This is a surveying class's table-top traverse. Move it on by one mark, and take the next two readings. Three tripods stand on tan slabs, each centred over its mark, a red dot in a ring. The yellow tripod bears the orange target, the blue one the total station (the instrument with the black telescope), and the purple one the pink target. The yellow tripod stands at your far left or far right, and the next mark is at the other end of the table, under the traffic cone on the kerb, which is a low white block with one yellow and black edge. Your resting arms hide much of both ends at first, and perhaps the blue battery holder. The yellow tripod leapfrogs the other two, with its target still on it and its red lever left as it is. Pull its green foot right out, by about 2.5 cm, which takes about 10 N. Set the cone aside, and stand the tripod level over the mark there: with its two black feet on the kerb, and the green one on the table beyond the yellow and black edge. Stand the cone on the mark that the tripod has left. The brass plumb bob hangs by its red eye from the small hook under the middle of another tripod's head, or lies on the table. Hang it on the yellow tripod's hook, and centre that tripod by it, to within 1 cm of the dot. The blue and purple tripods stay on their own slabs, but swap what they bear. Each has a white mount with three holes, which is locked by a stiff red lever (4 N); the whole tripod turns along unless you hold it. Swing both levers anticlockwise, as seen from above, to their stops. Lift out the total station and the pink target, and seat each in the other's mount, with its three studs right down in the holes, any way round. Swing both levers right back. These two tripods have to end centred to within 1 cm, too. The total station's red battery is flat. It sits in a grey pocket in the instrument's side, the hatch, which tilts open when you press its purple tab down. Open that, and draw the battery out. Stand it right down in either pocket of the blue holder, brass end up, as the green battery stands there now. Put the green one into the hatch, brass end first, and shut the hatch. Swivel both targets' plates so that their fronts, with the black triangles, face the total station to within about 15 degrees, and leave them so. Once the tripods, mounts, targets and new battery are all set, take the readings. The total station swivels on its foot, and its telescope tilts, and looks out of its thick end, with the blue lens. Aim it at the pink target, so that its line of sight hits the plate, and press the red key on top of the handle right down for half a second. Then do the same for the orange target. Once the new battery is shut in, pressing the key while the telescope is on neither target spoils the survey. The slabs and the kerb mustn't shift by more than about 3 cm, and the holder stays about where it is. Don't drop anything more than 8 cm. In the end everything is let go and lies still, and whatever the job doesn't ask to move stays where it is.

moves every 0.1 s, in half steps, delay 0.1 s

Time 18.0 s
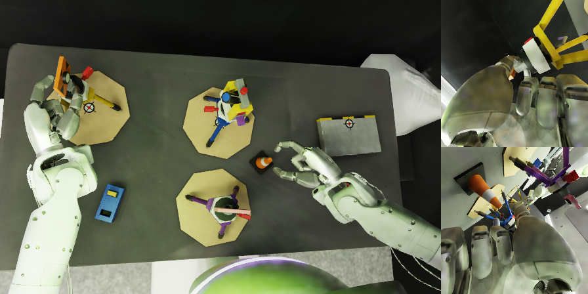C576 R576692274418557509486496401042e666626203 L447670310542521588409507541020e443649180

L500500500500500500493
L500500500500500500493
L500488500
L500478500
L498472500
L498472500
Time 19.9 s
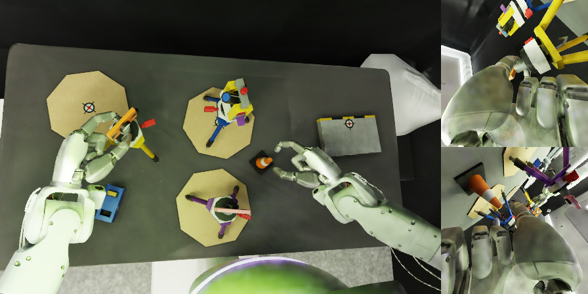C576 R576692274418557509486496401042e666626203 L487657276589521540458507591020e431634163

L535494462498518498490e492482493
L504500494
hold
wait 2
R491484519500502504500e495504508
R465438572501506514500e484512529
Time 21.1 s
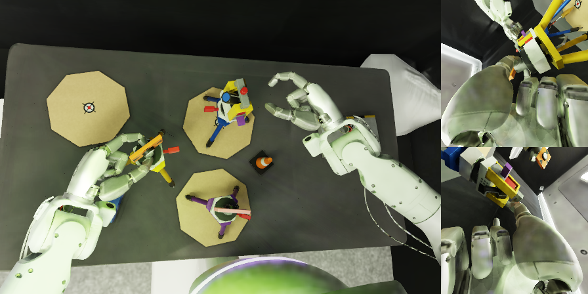C576 R555645308405528514483491402042e655628220 L491656271592520532466508594020e429630161

R420290526502484532500e447472564
R452370505501488518500e467480538
R482452501502494506500e487492513
R496494500
hold
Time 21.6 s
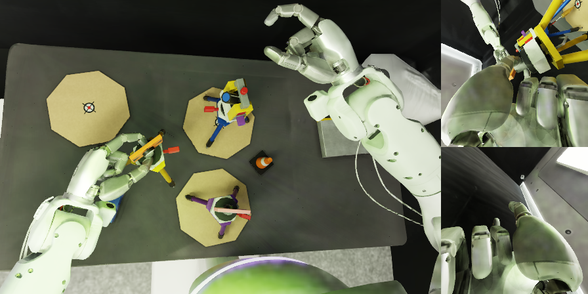C576 R541607314400508505494489401042e645623233 L491656271592520532466508594020e429630161

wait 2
R481502491500496498500e494498506
R434504467501482486500e474490524
R378510435504466470500e447474544
R340520403509454455500e424456557
R332536376516448437500e406436560
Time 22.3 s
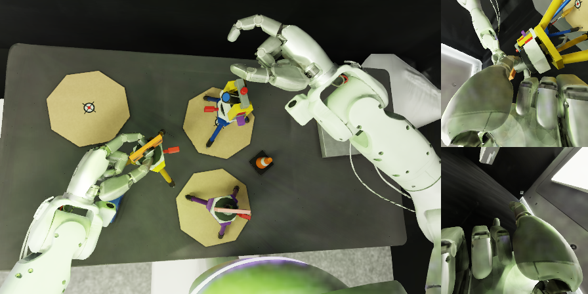C576 R517611301406530482516491402042e634616240 L491656271592520532466508594020e429630161

R349554367527448424500e394418553
R382568377540454417500e387404540
R423574402548464413500e388398522
R460566437552474417500e395404505
R488550471551482429500e410416492
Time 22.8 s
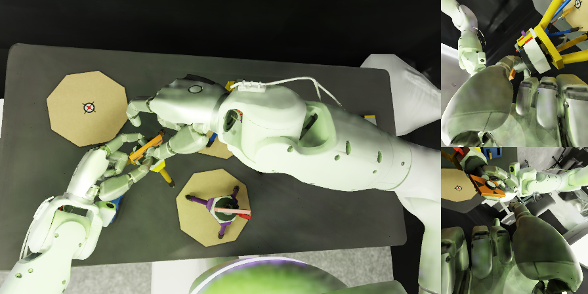C576 R490629272467592481548499413042e608595249 L491656271592520532466508594020e429630161

R503530492544488445500e433436485
R504512500528494468500e461464489
R502504500511498489500e486488495
hold
hold
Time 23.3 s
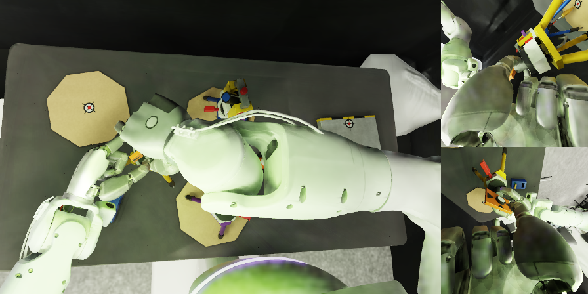C576 R491634271494600501554504416042e596584248 L491656271592520532466508594020e429630161

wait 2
R500508500
R500518500
R500518500
R500514500e496480494
R498514500e495474492
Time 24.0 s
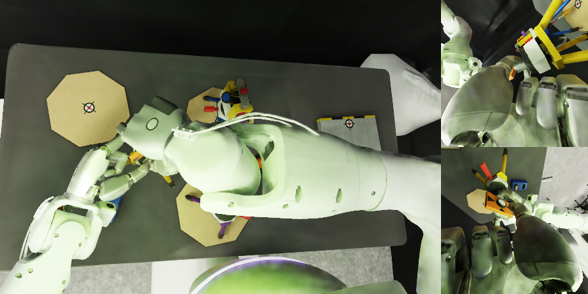C576 R491637272494600501554504416042e596585248 L491656271592520532466508594020e429630161

R498512498
R498510498
R498510500
R500510500e494486496
R500510500e494480494
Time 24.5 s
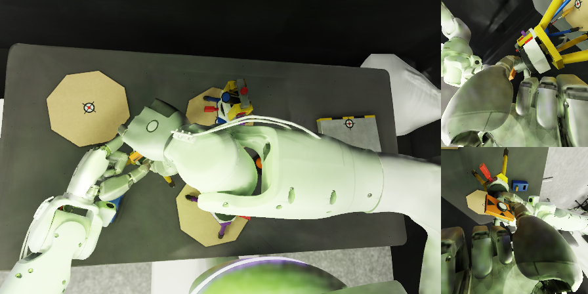C576 R491640272494600501553504416042e595582247 L491656271592520532466508594020e429630161

R498506498
R498506498
R498508500
R498506500
R498504498500502500496e494484494
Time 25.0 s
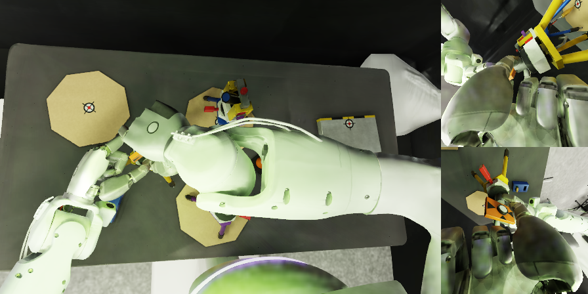C576 R491642272494600501554504416042e594580246 L491656271592520532466508594020e429630161

R500506498e492482493
R498506498
R498506500
R498506500
R500506500
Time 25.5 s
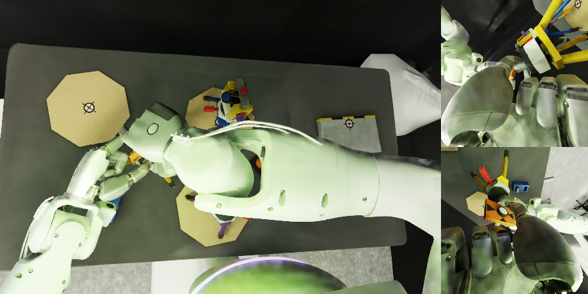C576 R491644272495600501553504415041e593579246 L491656271592520532466508594020e429630161

R500508498
R498508498e494488496
R498504500500500500460e494486494
R498498500500500500460
R500500500500500500491
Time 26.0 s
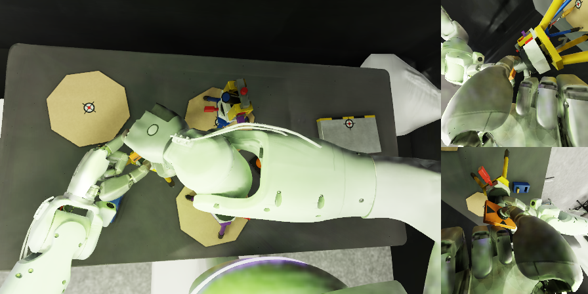C576 R491645272494600502553504415011e592577245 L491656271593520532466508594020e430630161

R500500498500500500491
R500500498500500500491
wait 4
L498506500500500500528
L498512498500500500528
L500508498500500500516
hold
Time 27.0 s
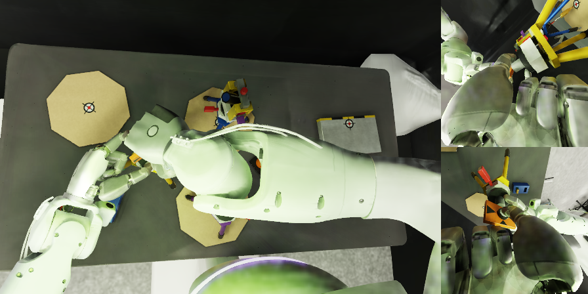C576 R491645271495600501553504415011e592577245 L491657271592520533465508593041e430630161

L492502495
L484502493
L487500491
L489500491
L488502493
